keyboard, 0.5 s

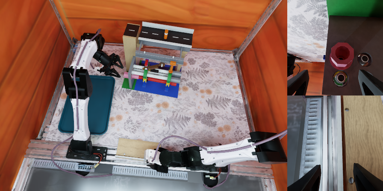R 42 887 115, -70 71 7, 11 1 99, 42. L -120 798 576, 68 72 -17, 20 5 98, 64. Camera 940, 1 88 47, 100 -2 0

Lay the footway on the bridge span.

R> a8 f5 w1 x1
